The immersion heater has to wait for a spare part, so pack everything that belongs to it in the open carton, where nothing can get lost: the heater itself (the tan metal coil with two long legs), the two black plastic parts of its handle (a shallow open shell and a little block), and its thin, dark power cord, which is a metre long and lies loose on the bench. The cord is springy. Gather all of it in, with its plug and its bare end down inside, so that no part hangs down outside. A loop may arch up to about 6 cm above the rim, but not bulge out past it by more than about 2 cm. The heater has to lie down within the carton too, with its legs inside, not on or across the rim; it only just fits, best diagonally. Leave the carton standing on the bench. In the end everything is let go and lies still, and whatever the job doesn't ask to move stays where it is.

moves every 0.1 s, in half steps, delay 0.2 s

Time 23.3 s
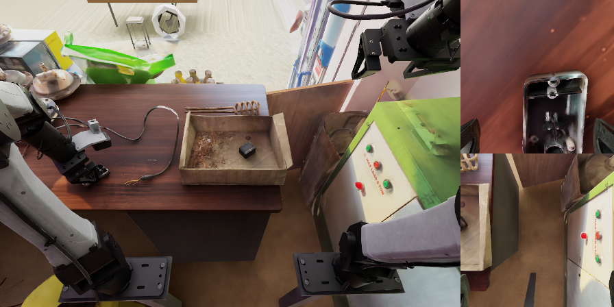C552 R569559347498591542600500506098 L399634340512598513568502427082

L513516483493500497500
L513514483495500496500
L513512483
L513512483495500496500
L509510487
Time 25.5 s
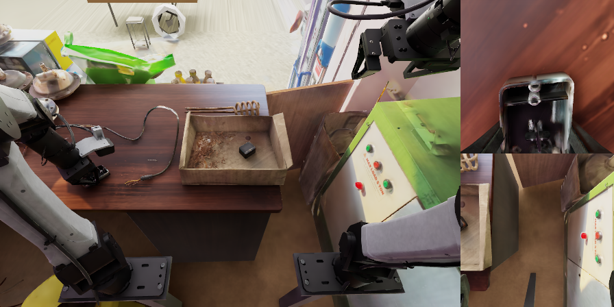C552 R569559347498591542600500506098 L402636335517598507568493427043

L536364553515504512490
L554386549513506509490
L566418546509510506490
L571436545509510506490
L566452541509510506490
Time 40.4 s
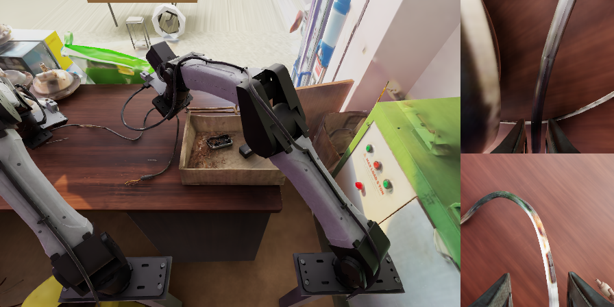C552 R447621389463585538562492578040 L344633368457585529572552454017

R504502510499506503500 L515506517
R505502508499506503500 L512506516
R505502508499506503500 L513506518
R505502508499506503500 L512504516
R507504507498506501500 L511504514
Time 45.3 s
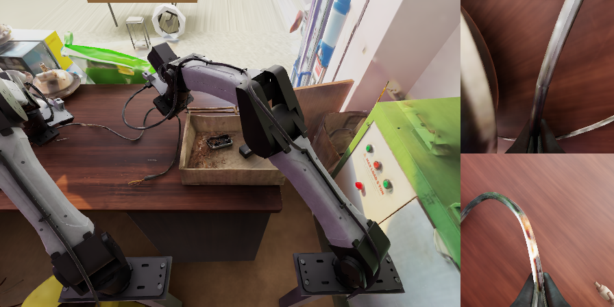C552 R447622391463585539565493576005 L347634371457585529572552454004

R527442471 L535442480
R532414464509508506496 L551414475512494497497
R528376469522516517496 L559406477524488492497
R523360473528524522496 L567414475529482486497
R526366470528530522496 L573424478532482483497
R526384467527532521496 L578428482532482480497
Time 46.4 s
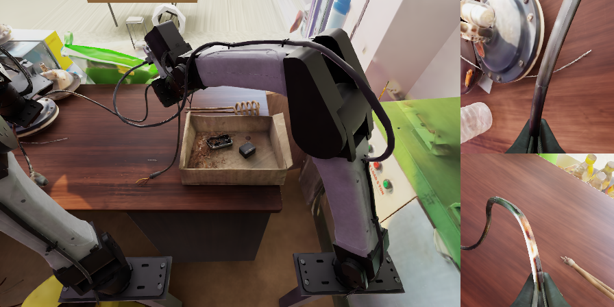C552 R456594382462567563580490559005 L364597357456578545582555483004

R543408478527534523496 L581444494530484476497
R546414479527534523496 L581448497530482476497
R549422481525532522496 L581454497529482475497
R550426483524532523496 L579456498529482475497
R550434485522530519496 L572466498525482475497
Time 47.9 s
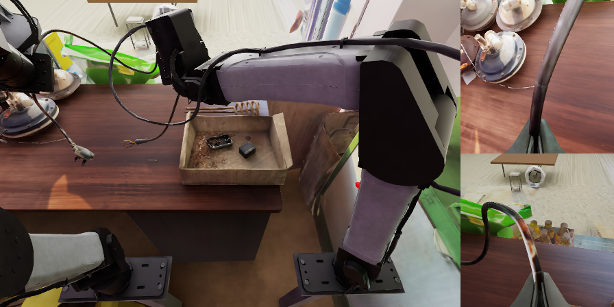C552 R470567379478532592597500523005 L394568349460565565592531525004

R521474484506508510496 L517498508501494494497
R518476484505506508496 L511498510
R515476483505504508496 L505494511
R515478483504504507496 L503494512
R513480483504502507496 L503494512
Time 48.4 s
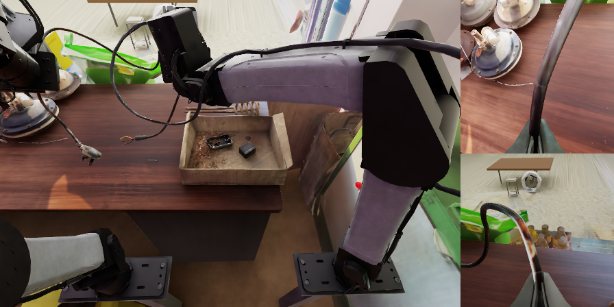C552 R472566379480530593598502520005 L397568348460566564592528528004

R513480483504502507496 L503494512
R513480483504502507496 L504494514
R510480486503502505496 L503496512
R506488494 L501502509
L499506506
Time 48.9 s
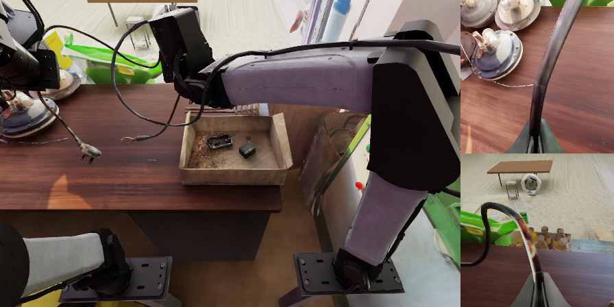C552 R473564377480528594598504519005 L397567349460565565592528529004

R500506500 L498504504
R499506498
R499504498
hold
hold
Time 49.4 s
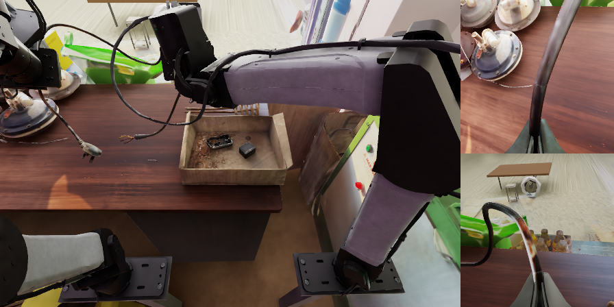C552 R474563377481527594598505519005 L397567349460565564591528529004

hold
R518500503499508503496 L532500501500496493497
R536498505500514504496 L560498502501490487497
R544496506500518504496 L565496502504486483497
R555488508501522506496 L564494500507478481497
R563488510500524507496 L566494499505474478497
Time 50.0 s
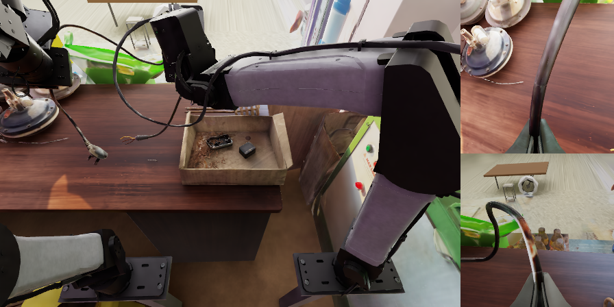C552 R476564376483527595599505516005 L404568350463568563593525528004

R561490511500524507496 L558498499504474481497
R565490509500524507496 L557500500506472480497
R568492507499526506496 L563502498505470478497
R564494507500524504496 L554500499504474481497
R567490505500526504496 L555504501505472478497
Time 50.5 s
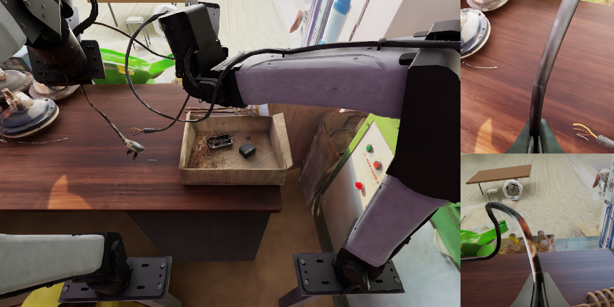C552 R485562376494527596600509503005 L420568350466573559592514536004

R574492501498526504496 L561508499502470477497
R564492500498524504496 L552508500503476482497
R569488497499526506496 L555512501503474479497
R576490493498526504496 L559516496501472476497
R566490496500522504496 L548514498502476480497
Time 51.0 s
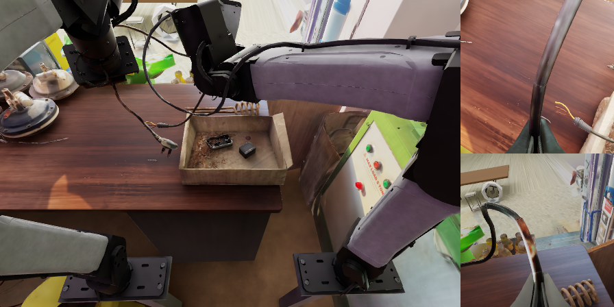C552 R496561376507529595599509490005 L434570349469578554589503546004

R572486490499524506496 L549522500499476479497
R581492482494526501496 L557528497497476476497
R565492487497522502496 L547524496497480481497
R569484485500524504496 L549532495495480477497
R577488475496526500496 L552536493493480474497
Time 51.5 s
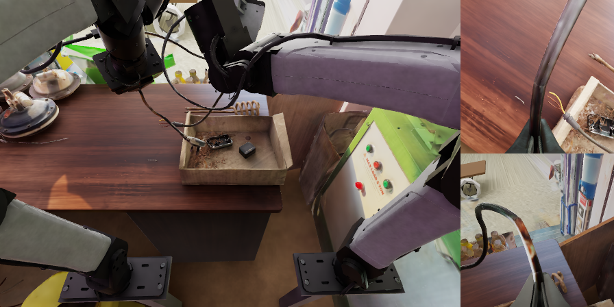C552 R509561372519534592597508477005 L447574349473583549583494556004

R570490480496522500496 L550536492492484476497
R571480477499524503496 L549542491490484476497
R573482473498522501496 L547544489490484476497
R571480474497522499496 L547548489488486477497
R564478478498520501496 L540548489489488479497
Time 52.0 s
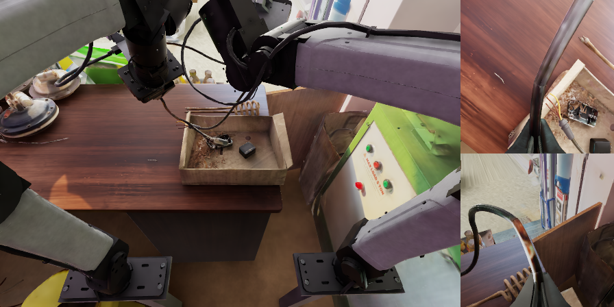C552 R521560366531539587594503465005 L456580348480587544576485564004

R553480483501518502496 L533546489488488481497
R542478488502516503496 L524546485486490485497
R537476491504514502496 L519546486486492490497
R532474494504512502496 L516542488489494490497
R528474496506512501496 L513540487490496492497
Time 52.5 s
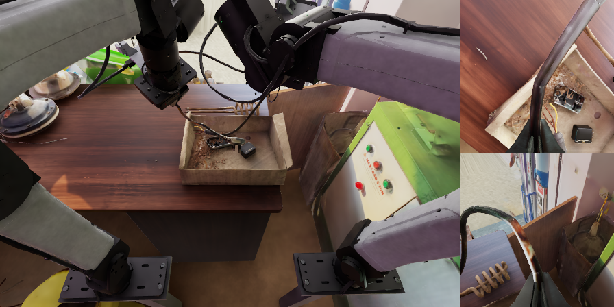C552 R531560360539543582591499458005 L463585347487591540569479569004

R527472497506512501496 L510538486490496495497
R527472497506512501496 L510538486490496495497
R528472499506510501496 L510536486490498495497
R526472500506510501496 L509536487490498495497
R520474502506508501496 L504532488489498497497
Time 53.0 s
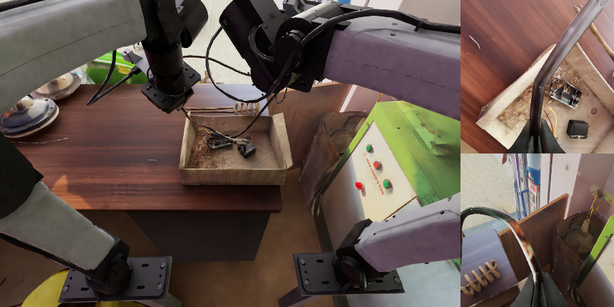C552 R535560358542544580589498455005 L466588347490592538566477571004

R515476505506508501496 L501530487490498499497
R513476506506508501496 L500526488491498501497
R513476506506506501496 L500524488493500500497
R511478507506506501496 L500524488493500500497
R509484506504506500496 L498520489493500500497
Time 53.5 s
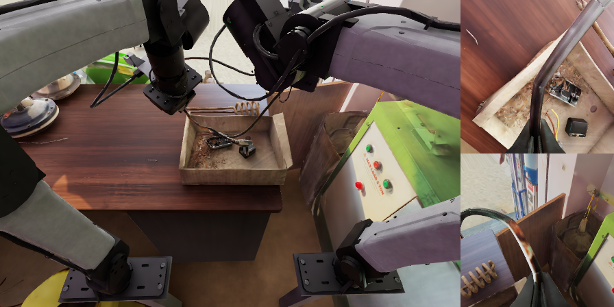C552 R536559358542544579589498454005 L467589347492593537566477572004

R505488504 L500512496
R504496502 L501506497
R501504502 L499504498
R499506503
R498506501
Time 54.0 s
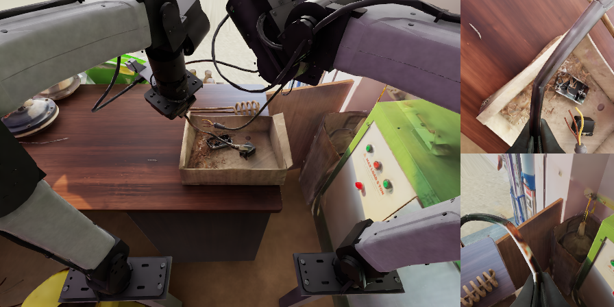C552 R538556358544542579587500451005 L467592345492594534566480573004

R498506501
R498504501
hold
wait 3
R524496485499510498496 L514516500498496497497
R550490466497520495496 L528532499496494493497
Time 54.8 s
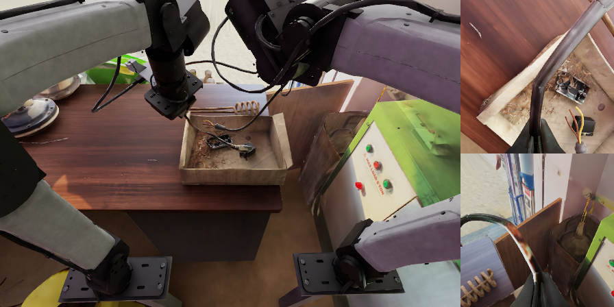C552 R538556358545542579587499451005 L467592345492594534566480573004

R542486473502518499496 L527530497494496494497
R547478473509524504496 L532534494492494491497
R560476464507528500496 L536534497494492490497
R550478474509524504496 L530528495495494492497
R548476475512524504496 L532534494490494492497
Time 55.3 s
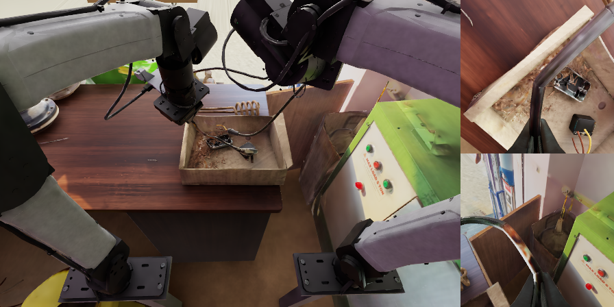C552 R546556352555544571581490443005 L471597346494595531563479575004

R556478465510528501496 L536536497491492489497
R551488468512526500496 L537544495485492488497
R533500481517524504496 L533546489481494488497
R504522500518514505496 L523544488475498490497
R486542511515508505496 L519540488473502491497
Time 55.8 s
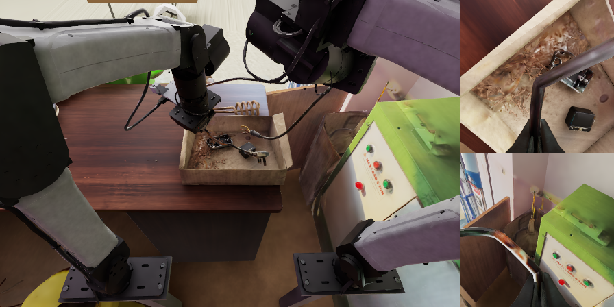C552 R557553345567543561571488431005 L478605345499597524559481578004

R470560519513502501496 L516538488470504490497
R461570520510498501496 L514528491470506490497
R456572520509494499496 L512522500471506488497
R458572519509494499496 L511522503471508488497
R458572519506494499496 L511522503471508488497
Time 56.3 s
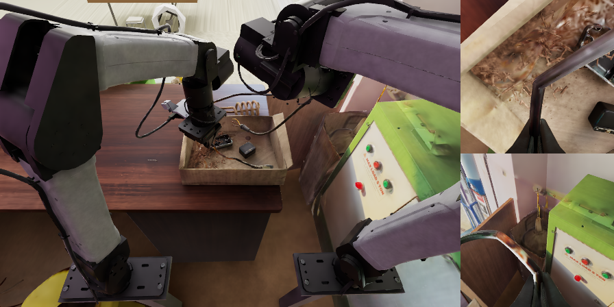C552 R552562348567541562568499427005 L482615341502600504560496580004

R457572518505494497496 L512522500470510486497
R456574516505492497496 L513522501472508485497
R456576513504492500496 L513520501474508485497
R460576504499492503496 L515514502482504486497
R461576498496490505496 L514508503486500485497
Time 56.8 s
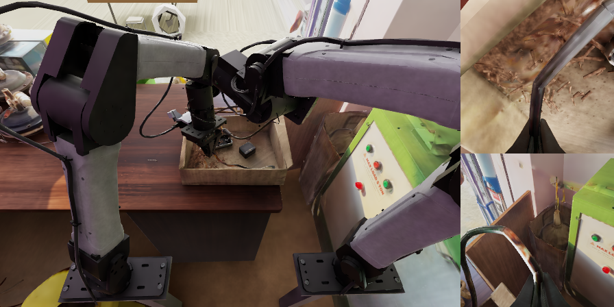C552 R542576354562539568571508430005 L482623340505598481563512577004

R462580488490488514496 L512498504494492487497
R461586480484486520496 L510492505501486490497
R460590473479484523496 L509490504505482490497
R459594472477482524496 L506490499506478491497
R458594470477482527496 L504482495507476493497
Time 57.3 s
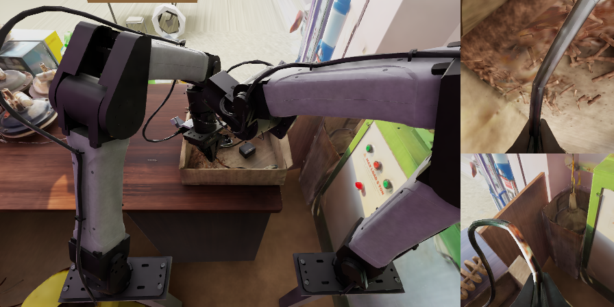C552 R535588355555544571574515434005 L484626339510596474561515577004

R458594467475480528496 L506478494507476493497
R470572471478484518496 L505478497506482494497
R470566471479484516496 L505478497505482492497
R470560474482484516496 L508478497505484492497
R469564472482484516496 L508478497505484492497
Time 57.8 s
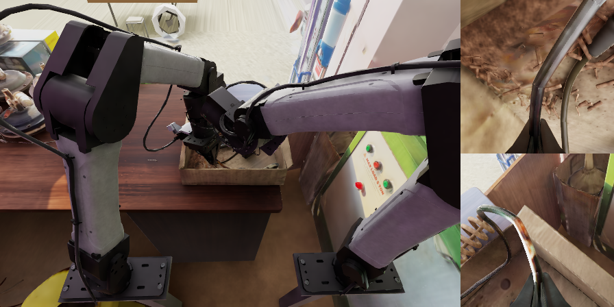C552 R529602353541558571575523438005 L484627337514597478553511584004

R479552473482486509496 L509478499505486492497
R481548474484486508496 L509478499505488492497
R481546477485486507496 L509478499505490492497
R482546476485486507496 L509478499505490492497
R482544476484486505496 L509478499505490492497
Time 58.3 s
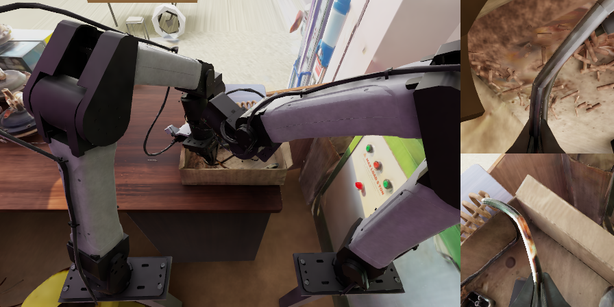C552 R525608352532564570575528440005 L484628337515597481547510588004

R484544475486486504496 L509478499505492492497
R484542475486486504496 L509478499505492492497
R484542475486486504496 L510478501505492492497
R485540476485488502496 L510478501505492492497
R489534479488488500496 L508482502505494492497
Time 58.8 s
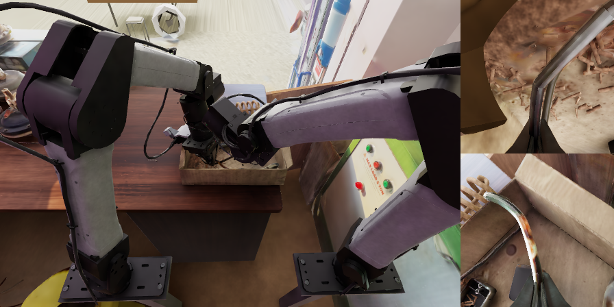C552 R523612352526567569575531441005 L484628336516597483543509590004

R492532479489490497496 L507488500501498494497
R493530478489490497496 L504494500
R493528478489490497496 L504498500
R493528478489490497496 L503498501
R493528478489490497496
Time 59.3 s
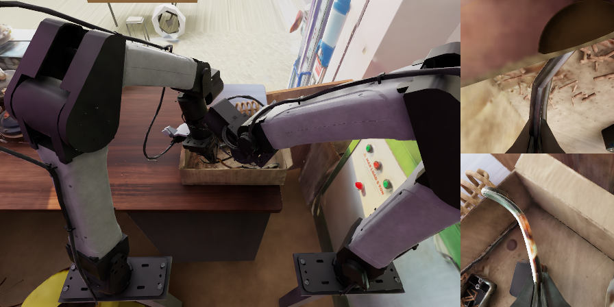C552 R522613351525569568575532441005 L485625336519597485541506591004

R494522483492492498496
R495516489493494500496
R496510493496496500496
R497506495
R498504497
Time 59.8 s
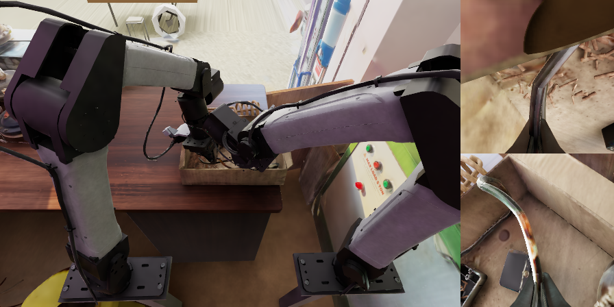C552 R522616349523571567577529443005 L486625336520597485541506591004

hold
hold
hold
hold
R498500501500500500521 L501498502502500499521
R500500500500500500521 L501498502502500499521
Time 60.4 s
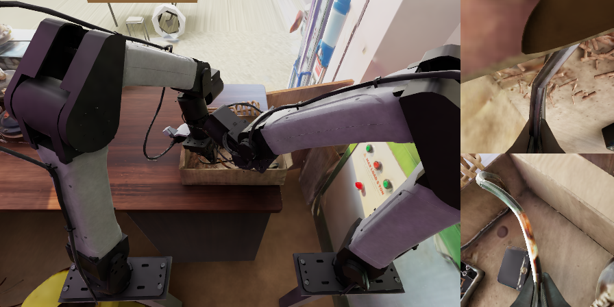C552 R521616349523571566577528443005 L486625336520597485541506591004

R501498502500500500514 L499498503501500502514
R508494505 L495500503
R509492506 L496500505
R509492506 L496500505
R497464476 L484454512
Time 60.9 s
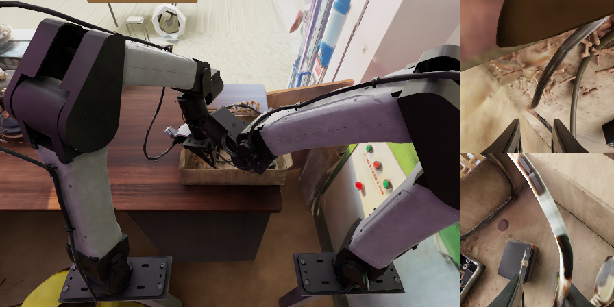C552 R520617348521573565578528444024 L486625336521596484541506591024

R486434447 L475408520
R469408444509498504500 L468384532509504499500
R455388462518498517500 L461384539515508498500
R467406492515488512500 L450416536519518500500
R478426514510478505500 L444440535523526500500
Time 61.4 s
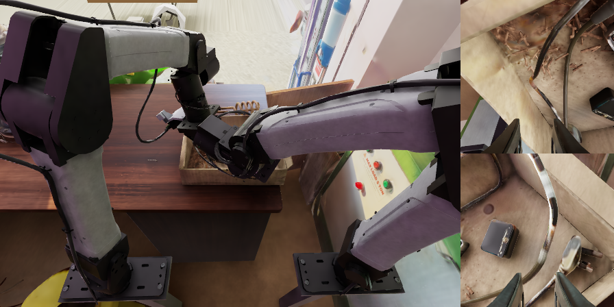C552 R520612339525574562583517446024 L484610338522596485540506591024

R486440527506466494500 L438458532524534501500
R490446530501456487500 L434460530526538500500
R496454531498450482500 L435460529527542502500
R496462528493446478500 L435460529529542501500
R498474527491444475500 L440464528529544501500
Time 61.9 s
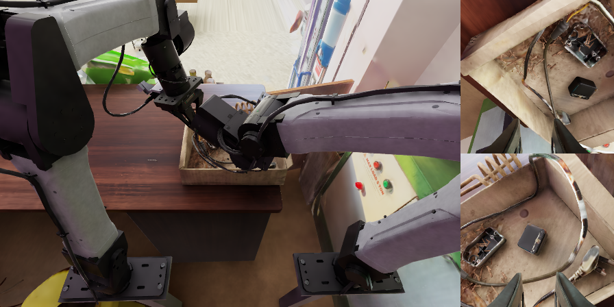C552 R515600341513571569590520462024 L474598346524597497552490585024

R496482528490444473500 L443468526527544502500
R494484532491442475540 L448472523527544502500
R492482536492440476540 L452474521527544502500
R489482540493440478525 L455478519529542501500
R484480543494438480507 L461480520529542498500
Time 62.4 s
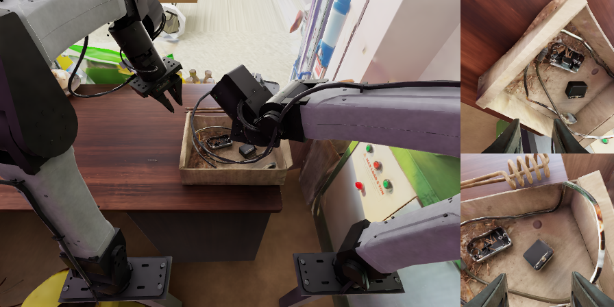C552 R514597349502573568599506491054 L462591352526596509570475567024

R479478549495438484500 L467484519529544498500
R474480556495438484500 L471494514526544496500
R472484557495438484500 L473500510526544496500
R471484559495438484500 L474504507523544495500
R471482559496438486500 L477504505523544495500
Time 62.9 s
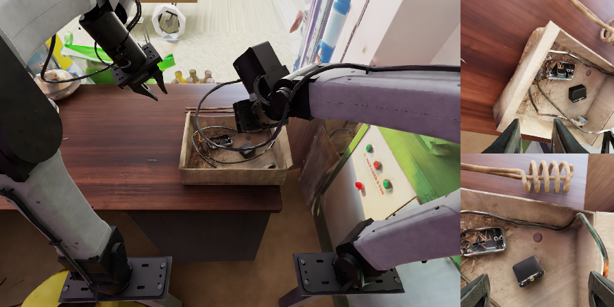C552 R514597359492578562597492523069 L453586358530593523582463543024

R472482557499438487500 L478504507523544495500
R476484555497438488500 L478504507523544495500
R476484555496438486500 L478504507525544494500
R475482558497438488500 L479504508526544493500
R475482558500438488500 L481504507526546493500
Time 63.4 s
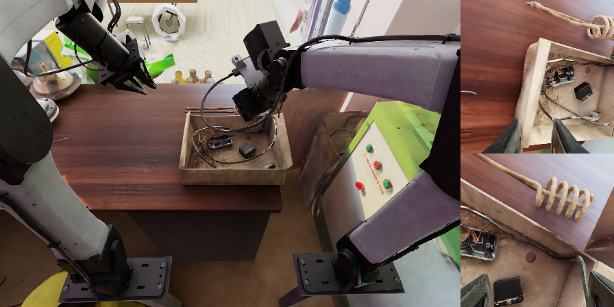C552 R511598371483583553582483554069 L447585362537588530588456517024

R477486557500440488500 L484504508526546493500
R478488556500440488500 L485504510526546493500
R479492553498440489500 L487506513526544493500
R481494552499440491500 L488508515526544493500
R481498549501440490500 L489508516525544491500
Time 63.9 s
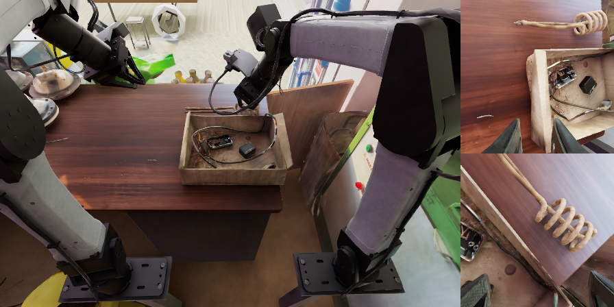C552 R509600381478589541557478579069 L441582365547581536588454487024

R482502547501442490500 L490506518527544490500
R483508541501442490500 L492504514530544491500
R485512540499442491500 L496502512530544491500
R487514536500446493500 L497502511527542490500
R488512534501452494500 L499502513525538491500
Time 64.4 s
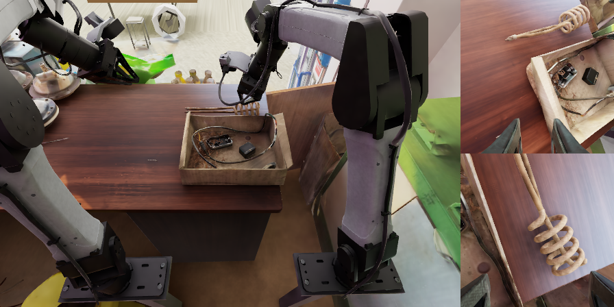C552 R507604388477593527524478595069 L438581368557574536581457460024

R489508528502460496500 L499506513522532491500
R489500521503472501500 L499506510516522492500
R492498517502476503500 L499506510514518491500
R493500516499480503500 L498506508511518491500
R495502518498478501500 L498508508508518490500
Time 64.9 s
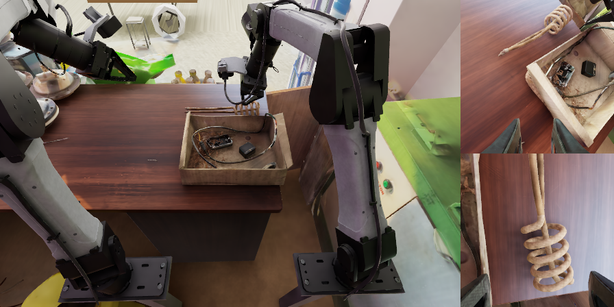C552 R506609392478596520497479598069 L438580370565568535571464439024

R493508519498478501500 L496510509511518491500
R493508519498478501500 L497510511511516491500
R495504515499484503500 L496510509509512492500
R495498510501492506500 L498510508505508492500
R497494507501496506500 L500510507502506492500
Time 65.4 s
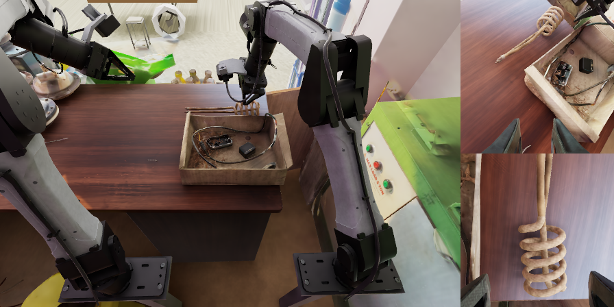C552 R505611393480597515484481597069 L437579370569565533564467431024

R496492505500498507500 L500510507499504491500
R496492505500500507500 L500512507497502492500
R496492505500500507500 L499512506497500492500
R497496502500500507500 L499506503
hold
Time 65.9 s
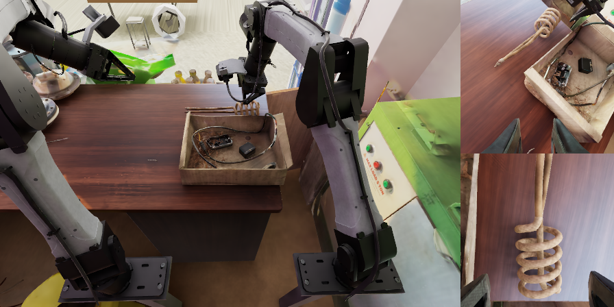C552 R505611394479597516481480596069 L437580371571563532562467428024

R496502500
hold
hold
hold
hold
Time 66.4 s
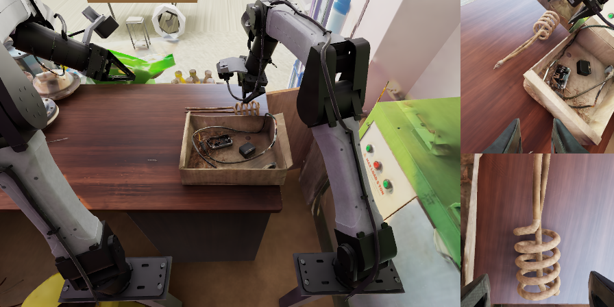C552 R505610394477596515481480596069 L437580372572561532561466428024

hold
R501504497
R501504497
R502504496
R502502496
hold
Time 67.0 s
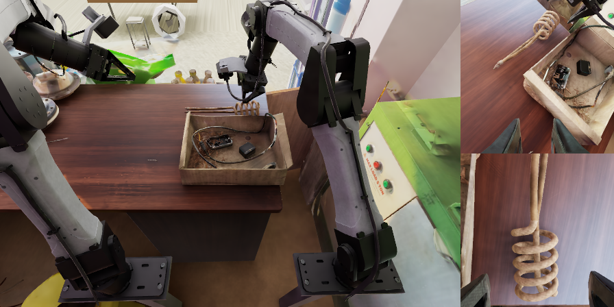C552 R505611395476596516481480596069 L437580372572561532561466428024

hold
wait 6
R499526506
R497554511
R498566508
R499544506
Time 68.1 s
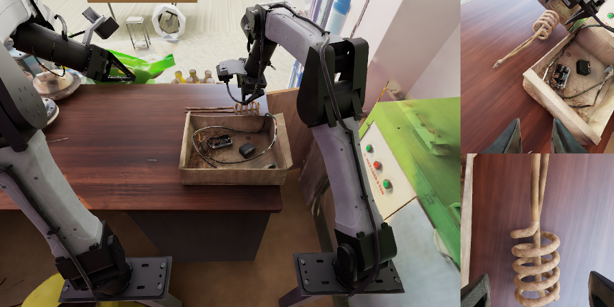C552 R504614395476596516481480596069 L437581371572561532561466428024

R499540506
R498542508
R499552506
R501548502493500497500
R500546500493500497500
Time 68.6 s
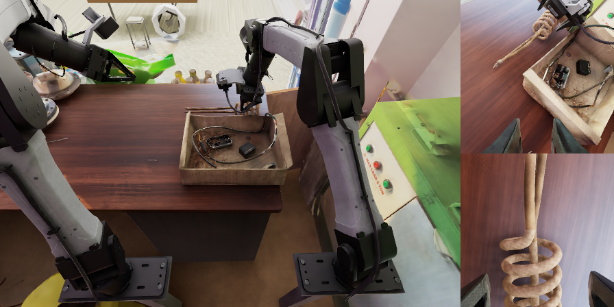C552 R504621397476595518482478596069 L437581371572561532561466428024

R499540503
R499536506
R499538503
R500540500
R500540500
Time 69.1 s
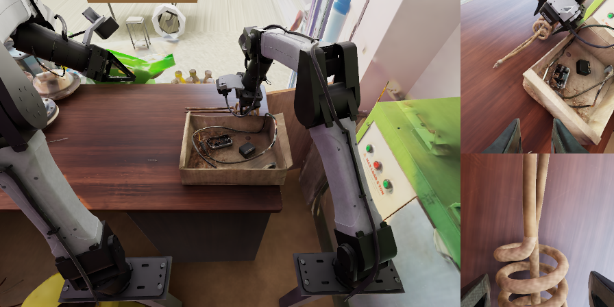C552 R503626398476596517482479596069 L437581371572561532561466428024

R500536500
R502530499
R502526499
R502522499
R502522499
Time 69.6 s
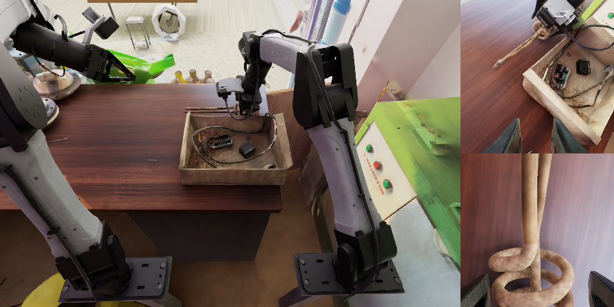C552 R503629398476596516482479596069 L437581371572561532561466428024

R502522499
R502522499
R502518499
R500510500
hold
hold
